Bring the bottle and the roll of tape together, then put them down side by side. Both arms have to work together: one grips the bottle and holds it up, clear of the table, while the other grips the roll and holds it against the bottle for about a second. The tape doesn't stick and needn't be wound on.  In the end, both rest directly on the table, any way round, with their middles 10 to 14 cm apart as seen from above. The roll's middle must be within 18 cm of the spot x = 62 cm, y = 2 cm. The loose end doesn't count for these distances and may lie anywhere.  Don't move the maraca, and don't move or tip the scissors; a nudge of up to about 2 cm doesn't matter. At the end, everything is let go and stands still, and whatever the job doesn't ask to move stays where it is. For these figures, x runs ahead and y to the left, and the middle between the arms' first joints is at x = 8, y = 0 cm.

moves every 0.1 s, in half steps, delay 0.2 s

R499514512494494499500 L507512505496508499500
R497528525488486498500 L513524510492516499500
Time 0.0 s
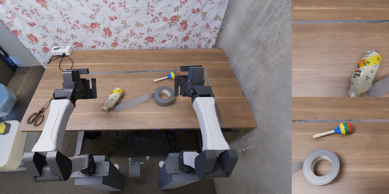C557 R551669372498568573600500503073 L425673370499570572600500502074

R494554549477474493500 L525546519484532498500
R492582563465462492500 L534568528475546497500
R493602571456454489500 L542588533469556494500
R492608569452448490500 L546594529467562492500
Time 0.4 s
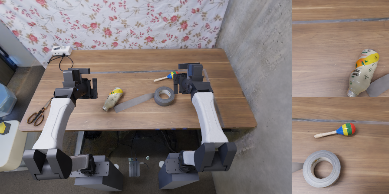C557 R550673379493572569599498512073 L427676373506573568600500492074

R493604555452448490500 L545588523469562492500
R491598541452450490500 L542580515469560492500
R494582517459460493500 L534566502473550493500
R496568500463468495500 L529556492477540495500
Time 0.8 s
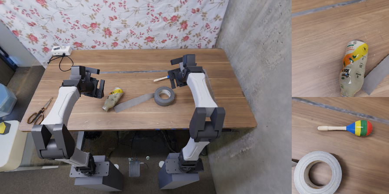C557 R549686395484584552594496534073 L433688380524580554594495466074

R496550480471480497500 L520540481481526496500
R497536474476486499500 L514530480483516496500
R496532470480492500500 L510524481485510496500
R497530474482494502500 L508524483485508496500
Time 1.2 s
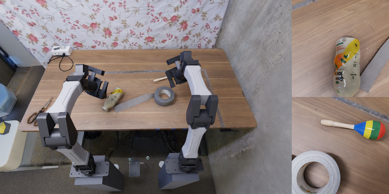C557 R549691398482588544589496545073 L435692382532582547588492454074

R497532476482496502500 L508526483486506498500
R497532476482496502500 L508526483486506498500
R497530478484498502500 L506524483488504498500
R498520484488500501500 L502516488490502497500
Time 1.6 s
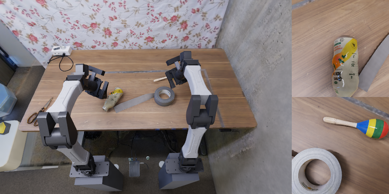C557 R548692397481589540588498547073 L435693381533583544587491452074

R499508492 L501506492
hold
hold
L500496504
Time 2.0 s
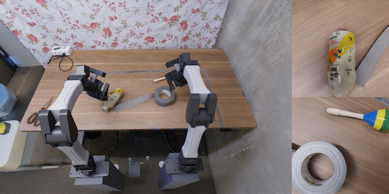C557 R548695394480592535588501548073 L436696379535585539586487451074

R500498504 L500498504
R500498504 L500498504
R500498504
R500498504
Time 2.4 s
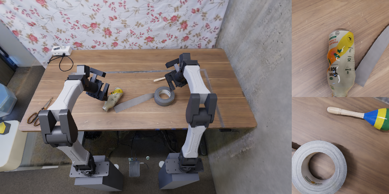C557 R548695395480592535588501548073 L436695379535585540586487451074

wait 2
R495516511 L510510515
R491532521 L522520528
R482556534 L538540550
R478574547 L557552568504500501500
R476582549506502499500 L553564566506498501500
R475584543508500499500 L539570558508496503500
R480586533508502499500 L519572542511492505500
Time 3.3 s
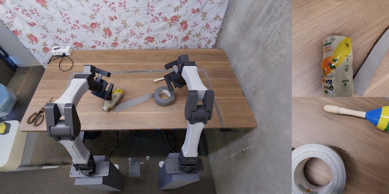C557 R546706400480592533588502548073 L445705386538585535584484448074

R483586526506502499500 L510580529509492505500
R487574522506502497500 L506578513504492503500
R488558520506502497500 L505568509502494504500
R490536513506502497500 L503542508504494503500
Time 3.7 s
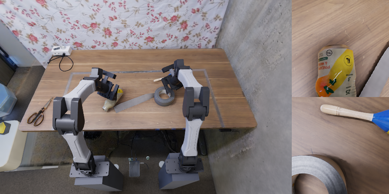C557 R545716403479592534588502548073 L447714389537585538584486448074

R493522509506504497500 L501524508504494503500
R495518505 L500516504504494503500
R496518499 L500516500500494504500
R495518495 L500518496499494504500
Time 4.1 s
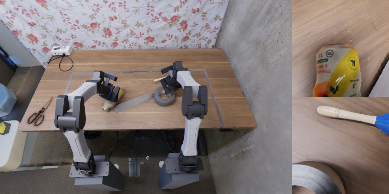C557 R544718405479591536588501548073 L447717391538584540585486449074

R495518493 L497518492499496504500
R495514495 L499516492499496504500
R498506500 L497512494
R502500504
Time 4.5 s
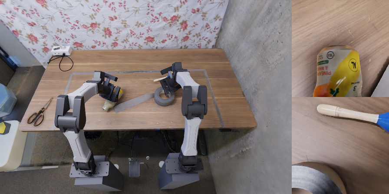C557 R543721404479591535588502548073 L448719390536584540585487450074

R504500501 L499498504
hold
hold
hold
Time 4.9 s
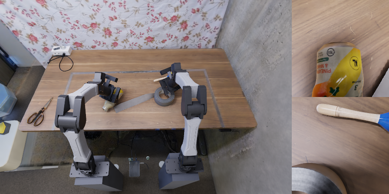C557 R543721404480591536588500547073 L447719390535584541586488451074

hold
R502498500498498500460 L500500498500500500460
R502498500498500500460 L500500498500500500460
R502498500500500500460 L500500498500500500460
R502498500500500500462 L500500498500500500460
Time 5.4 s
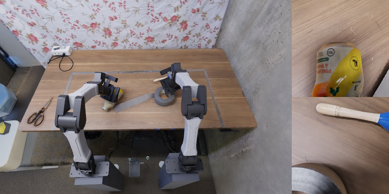C557 R543721404480591536588501547038 L447719390535584541586488451062

R502498500498498500469 L500500498500500500460
R500498500500498502469 L500500498500500500460
R500498500500498500469
hold
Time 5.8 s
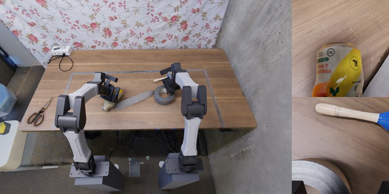C557 R543721405481591536589500546031 L447719391535584541586488451062

hold
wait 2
R500474500 L500478498
R500450500 L500458498
R496404500500502500490 L507422495498496500490
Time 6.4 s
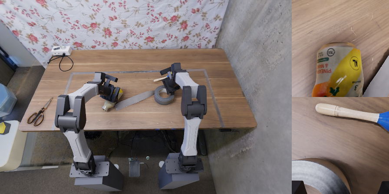C557 R543721404481591536589500547031 L447719391535584541586488451062

R491362505502506502490 L515386494498492500490
R469360508506528503490 L539374493502478500490
R448380500508550503490 L559374491508464499490
R427424483504568503490 L580408480506448499490
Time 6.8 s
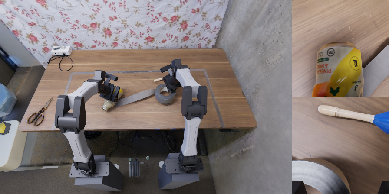C557 R544710405484592535589499545031 L449712390533586539588488454062

R418442474503578506490 L588438475502438500490
R422440486511584507490 L586462477500428498490
R431440494515590506490 L578472480502424498490
R440440501519592504490 L567474486504424498490
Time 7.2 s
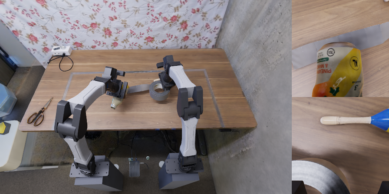C557 R532708401496594533598498519031 L466704385523586546596489473062

R440440507521592503490 L559474489504426500490
R441444513521578505490 L546474496504438500490
R445458513519566506490 L535476506504448500490
R451474508513548506490 L513486508502464500490
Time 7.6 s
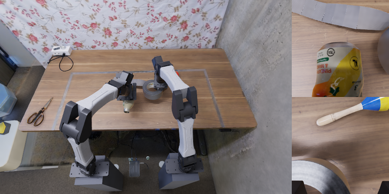C557 R523704399511593535598495481031 L478702380508585552599490502062

R456480503509536505490 L497492506500476502490
R456478505511524505490 L493492507500486502490
R455472510513516504490 L497490508500492500490
R464466515515512506490 L499490506
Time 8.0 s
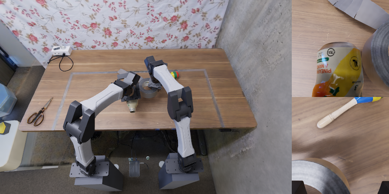C557 R516705398518593532594494466031 L480702381500584554598490515062

R474466519515510506490 L499490506
R484468520515510506490 L501492506
R491470521515510504490 L501492508
R489470522513508506490 L499496504
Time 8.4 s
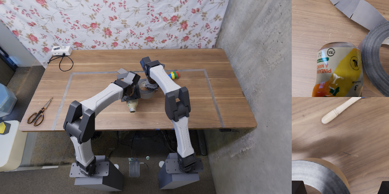C557 R513704397518593532593494464031 L480701381500584553598490517062

R489470522513508506490
R488472520513506506490
R492482513511504505490
R495490507506502501490
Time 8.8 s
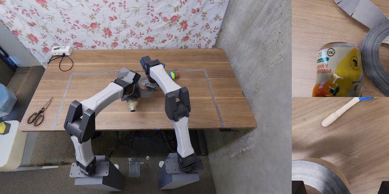C557 R513702399518592535592496461031 L480701381500585553598490517062

R495490507
R495490505
R495492505
R497492506
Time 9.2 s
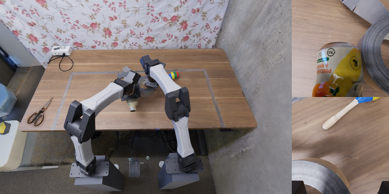C557 R512702399519592535592497460031 L480701381500585553598490517062

R497492506
R497492506
R497492504
R497492504
R498492502
R498492502
R498494500
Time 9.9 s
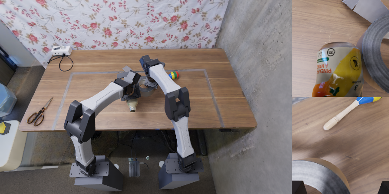C557 R512702399519591536592497460031 L480701381499585553598490517062

R498494500
R498494500
R498494500
R500494500
R498494500
R498494500
R500494500
R500494500
R498494500
R500496500
hold
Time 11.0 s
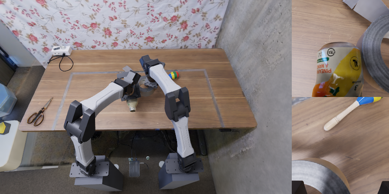C557 R512701400519591537592497460031 L480701381499585553598490517062

hold
hold
hold
hold
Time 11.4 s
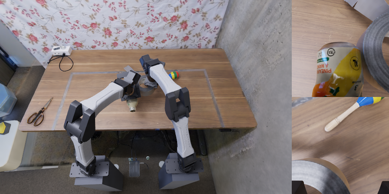C557 R512701400518591537592498460031 L480701381499584553598490517062

hold
R494502497
R490502497
R483502496
R479502495
R481504494
R483508492
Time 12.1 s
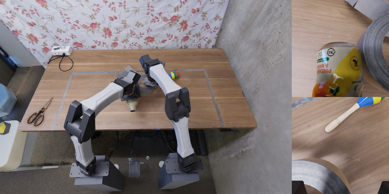C557 R511700400519590539592498460031 L479701381499584554598490518062

R487512492494500503490
R489514489494502503490
R489514489494502503490 L504500500
R489514491494502501490
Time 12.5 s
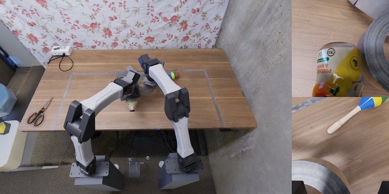C557 R511699400519590540592498461031 L479701382498584554598490518062

R489514491494502501490
R491512491494502501490
R491514493494500503490
R491514493494498503490 L504500500
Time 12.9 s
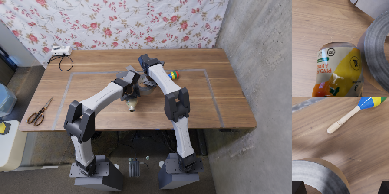C557 R511699400519590539591498460031 L479701382498584554598490518062

R491516495494498501490 L504500500
R491514495494498501490 L504500500
R491514495494498501490 L504500500
R493514495 L504500500
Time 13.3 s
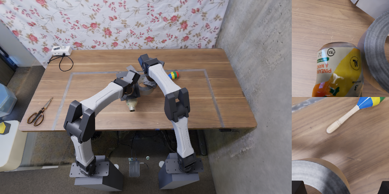C557 R511699400520590539591498459031 L479701382498584554598490518062

R494512497 L504500501
R496510497 L506498501
R496508497 L506498501
R496506499 L506496503
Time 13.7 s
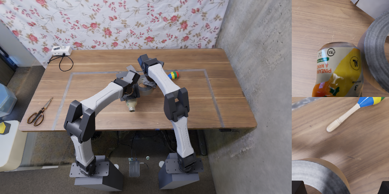C557 R510700400520591538591497459031 L478701381497585553598491519062

R498504498 L506494503
R498504498 L506496503
R498504498 L506496503
R514506500 L493498511
R530510500 L478500519
R544528501 L460510531
R559542501 L443520541
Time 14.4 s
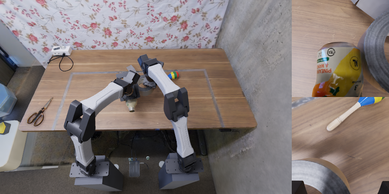C557 R510701400519591537591498460031 L478701381498585552598491519062

R553548502 L460544535
R542540511511500495490 L470568522
R531524526520502496490 L480586502495498511490
R530516535523504493490 L481592494492496513490
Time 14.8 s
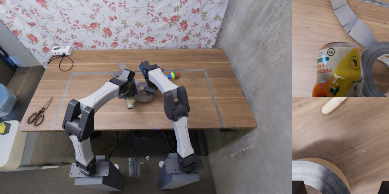C557 R510716394515595528593497462031 L476705388505582557597483516062

R532504534521506493490 L481578492492496515490
R530500531519506492490 L483560492494496513490
R527502523515506492490 L484556488492496513490
R524506517513506492490 L488558483490496513490
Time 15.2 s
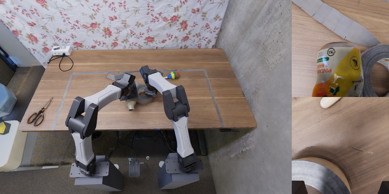C557 R510720396514594532593499462030 L477712390504582557597484516062

R524504513511504493490 L487556479490496513490
R523502507507504493490 L487552475488498514490
R525500505507504493490 L487550473487498512490
R525500505507504493490 L487550473487498512490
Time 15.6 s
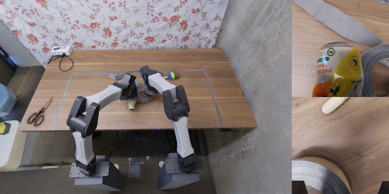C557 R510721398515593535592500462030 L477713391503581558597484517062

R525500505507504493490 L487550473487498512490
R525500505507504493490 L487552473485498512490
R525500505507504493490 L487550473485498512490
R523500505507504493490 L487550473487498512490
R539498507507504493490 L464528470487498512490
R556496511507504493490 L439506465487498512490
R558496511507504493490 L435508464485498512490
R560496511505504491490 L433508462485498512490
R549496508505506491490 L446508470487496512490
R545496506505506491490 L455508475492494513490
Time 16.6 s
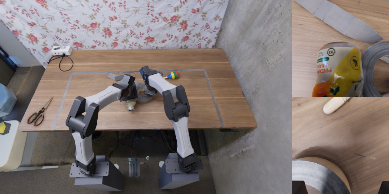C557 R510721398514592536593500463030 L476714389505582557598484515062

R539498505505506491490 L465508480494494513490
R535498506505506491490 L470512482494494513490
R535498506505508491490 L470514484494492513490
R529498506505508491490 L474516485494492513490
R529498506505508491490 L472516485492492513490
R531498506505508491490 L472516483492492513490
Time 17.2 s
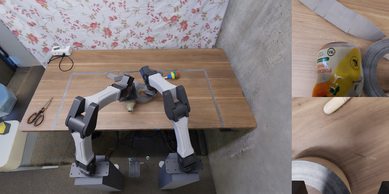C557 R510721398514592536593500463030 L476714389505583556598484514062

R531498506505508491490 L468516486492492513490
R531498506505508491490 L468516486492492513490
R531498506505508491490 L468516486492492513490
R531498506505508491490 L468516486492492513490
R529498506505508491490 L470516486492492513490
R527500505505506493490 L470514486492492513490
R527498505505506493490 L474512487493492511490
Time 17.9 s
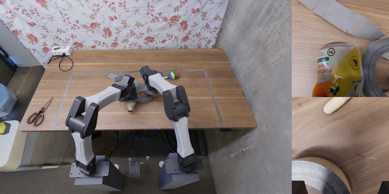C557 R510721398514592536593501463030 L476715388505583556598485514062

R525500505503506492490 L481508492495494507490
R523500503501504492490 L490504497
R520500502501502492490 L494502501
R516500502501502494490
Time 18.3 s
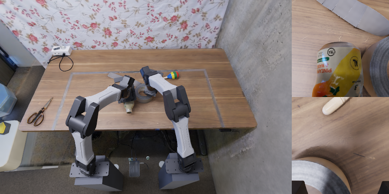C557 R510721398514592537592501462030 L473716386499585553598490517062

R516500502501502494490 L502498504
R516500502499500494490 L502498504
R516500502499500494490 L502498504
R514500500499500494490 L502498504
